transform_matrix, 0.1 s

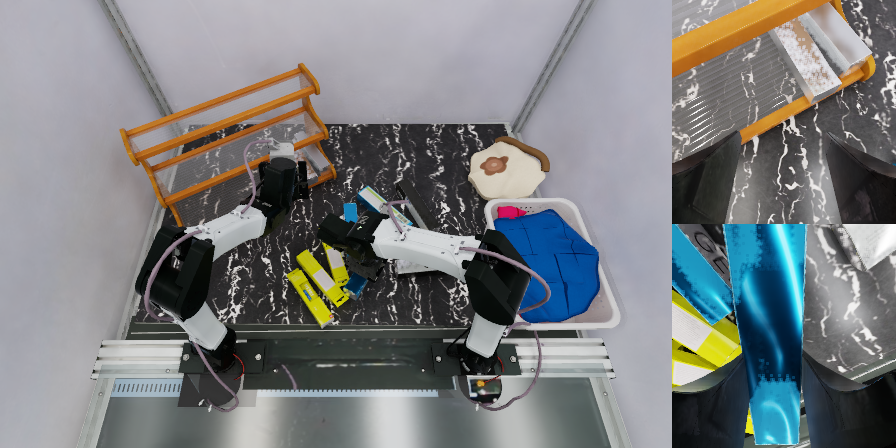R 199 -43 81, 33 -17 -93, -52 -86 -3, 37. L 440 161 131, 90 1 -44, 1 -100 1, 68. Camera -170 9 941, 51 2 -86, 1 -100 -2
right matrix: 0.792 -0.515 0.328 0.199 -0.487 -0.857 -0.169 -0.043 0.369 -0.026 -0.929 0.081; gripper: 0.037
left matrix: 0.437 0.013 0.899 0.440 0.012 -1.000 0.009 0.161 0.899 0.007 -0.437 0.131; gripper: 0.068

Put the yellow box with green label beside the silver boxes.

right matrix: 0.865 -0.337 0.372 0.207 -0.322 -0.941 -0.104 -0.061 0.385 -0.029 -0.922 0.060; gripper: 0.026
left matrix: 0.438 0.014 0.899 0.440 0.011 -1.000 0.010 0.161 0.899 0.006 -0.438 0.131
